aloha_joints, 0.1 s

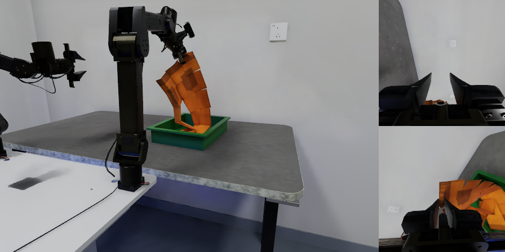R joints 8 91 100 -30 7 63, 490 -258 379, 92 1 -39, -34 -49 -80, 12. L joints -52 64 42 28 -53 -82, 310 131 335, 100 2 4, -3 -5 100, 44. Camera -484 -654 331, 91 34 -26, 35 -94 0
[-0.915, 1.111, 0.725, 0.488, -0.930, -1.431, 0.51, 0.134, 1.581, 1.748, -0.520, 0.116, 1.094, 0.14]

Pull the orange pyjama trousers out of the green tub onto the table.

[-0.939, 1.199, 0.843, 0.491, -0.972, -1.586, 0.50, 0.217, 1.549, 1.827, -0.456, 0.177, 1.001, 0.00]
